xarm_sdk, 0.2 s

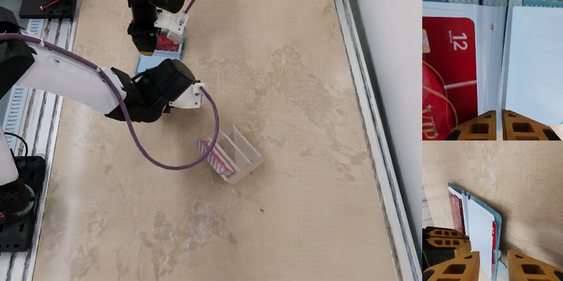R 292 -25 38, 9 77 -63, -8 -62 -78, 19. L 245 81 19, -4 -25 -97, -10 -96 25, 0. Camera 382 -537 753, 2 44 -90, 100 -3 1
right.set_servo_cartesian([291.9, -24.6, 38.4, -128.8, 0.6, -6.9])
right.set_gripper_position(175)
left.set_servo_cartesian([245.4, 81.0, 19.2, 165.4, 0.7, -5.9])
left.set_gripper_position(0)

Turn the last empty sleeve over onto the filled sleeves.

right.set_servo_cartesian([291.9, -24.6, 38.4, -128.7, 0.5, -7.0])
right.set_gripper_position(177)
left.set_servo_cartesian([248.3, 80.0, 11.3, 165.5, 0.5, -6.4])
